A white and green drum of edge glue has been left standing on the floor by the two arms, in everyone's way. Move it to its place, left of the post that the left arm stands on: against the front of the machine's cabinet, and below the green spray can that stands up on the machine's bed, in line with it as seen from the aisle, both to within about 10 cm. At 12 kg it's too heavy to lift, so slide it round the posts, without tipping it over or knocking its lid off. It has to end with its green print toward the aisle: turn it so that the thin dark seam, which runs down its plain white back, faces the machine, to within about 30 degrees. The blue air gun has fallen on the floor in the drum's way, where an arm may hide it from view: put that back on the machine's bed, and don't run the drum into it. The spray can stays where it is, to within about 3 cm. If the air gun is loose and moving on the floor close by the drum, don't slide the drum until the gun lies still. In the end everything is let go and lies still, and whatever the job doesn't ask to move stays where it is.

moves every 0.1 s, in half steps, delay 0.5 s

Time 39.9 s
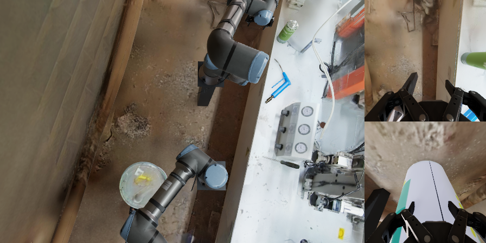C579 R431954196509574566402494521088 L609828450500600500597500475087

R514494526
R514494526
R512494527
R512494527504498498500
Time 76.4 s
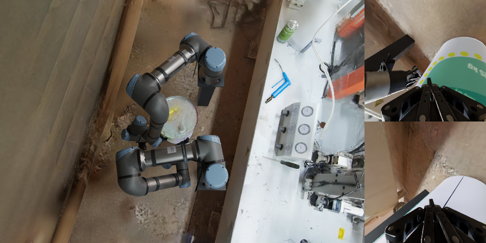C579 R512952306547566559427566485000 L473938303579561497463551577000

R490494536505498493500 L498496534489498495500
R490494536505498493500 L496494535489500495500
R490492536505498493500 L496494533489500495500
R488492534505498493500 L496494535490500497500
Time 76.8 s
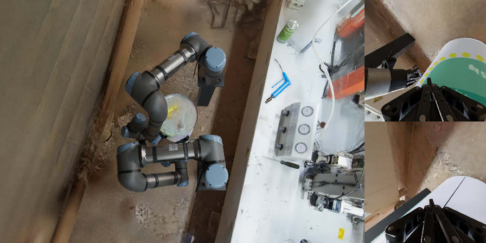C579 R512951310549564560429569484000 L473938307580560496463555575000

R488492534505498493500 L496496535490500497500
R488492534505498493500 L496496535490500497500
R488492534505498493500 L496496535488500498500
R488492534503498494500 L496496535488500498500
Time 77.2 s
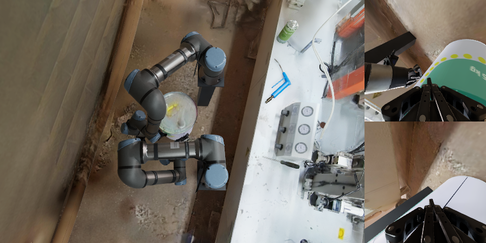C579 R512950313550561561431571485000 L473938310581559493463559572000

R488492534503498494500 L496496535488500498500
R486492534503498494500 L496496535488500498500
R486492534505498493500 L494496535488500498500
R486492534505498493500 L494496535488500498500
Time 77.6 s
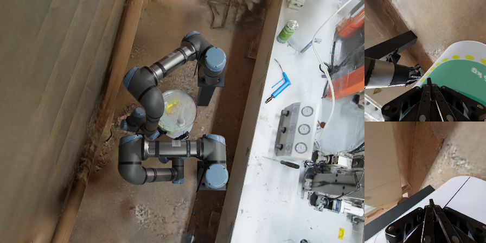C579 R511949317552559562434574486000 L472937314581557491464563569000

R486492534505498493500 L494494535490502497500
R486492534505500493500 L494494535490502497500
R486492534503500494500 L494496535490502497500
R486492534503500494500 L494496535488502498500
